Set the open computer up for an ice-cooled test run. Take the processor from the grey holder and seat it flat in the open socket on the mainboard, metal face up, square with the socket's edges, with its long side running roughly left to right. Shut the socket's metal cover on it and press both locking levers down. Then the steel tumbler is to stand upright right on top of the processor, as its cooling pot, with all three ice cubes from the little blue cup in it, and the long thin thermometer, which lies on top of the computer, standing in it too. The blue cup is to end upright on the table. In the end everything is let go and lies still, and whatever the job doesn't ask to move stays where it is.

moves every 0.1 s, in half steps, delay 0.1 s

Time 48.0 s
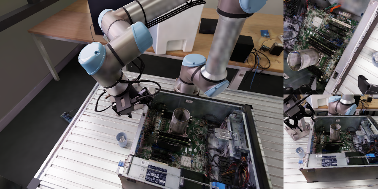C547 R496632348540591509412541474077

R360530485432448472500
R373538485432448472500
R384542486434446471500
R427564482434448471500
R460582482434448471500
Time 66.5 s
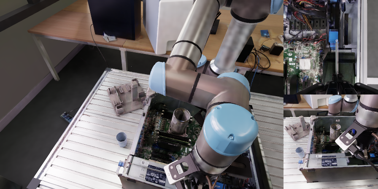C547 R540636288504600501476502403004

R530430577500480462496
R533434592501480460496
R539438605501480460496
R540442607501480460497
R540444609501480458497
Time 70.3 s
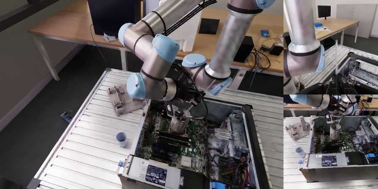C547 R562620362583546531535500406004

R500506500
R499506498
R499504498
R500506500
R500506500
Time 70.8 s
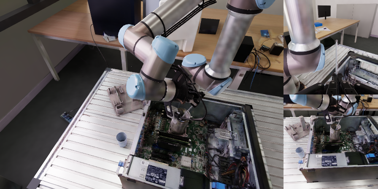C547 R562622362583546531535500406004

R500506500
R497506499
R498506501
R498504501
R500504500
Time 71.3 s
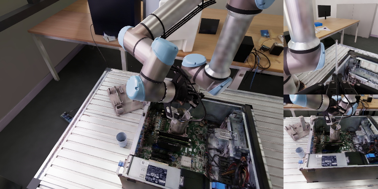C547 R561623362583546531535500406004

R499506498
R499506498
R499506498
R500504500
hold
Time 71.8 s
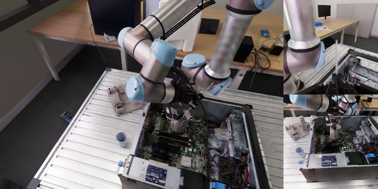C547 R561624362583546531535500406004

hold
hold
hold
R500500500499500498533
R500500500499500498533
R500500500500500500533
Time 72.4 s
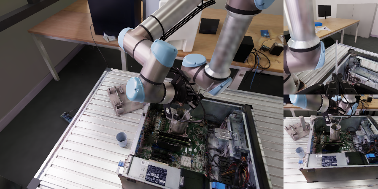C547 R561624362583546531535500406010

R500500500500502500521
R488494496500500500508
R476486491
R452466482
R436450477
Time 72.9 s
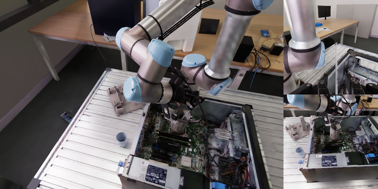C547 R558622361583546531535500406037

R433430476
R445420480
R464432487
R476452491
R488480496
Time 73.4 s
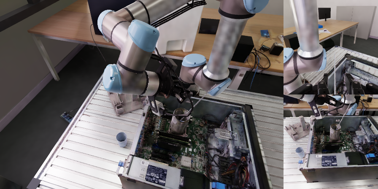C547 R547607357583546531535500406037

R493492498
R498500501
hold
hold
hold
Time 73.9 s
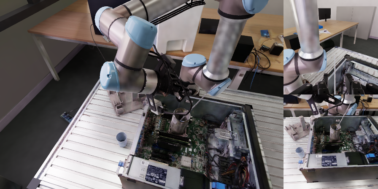C547 R545606356583546531535500406037

hold
hold
hold
hold
hold
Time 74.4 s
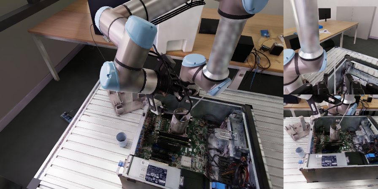C547 R545606356583546531535500406037

hold
hold
hold
hold
hold
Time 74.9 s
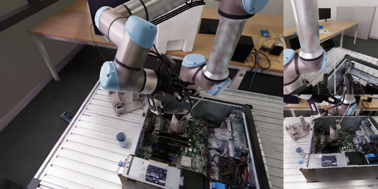C547 R545606356583546531535500406037

done
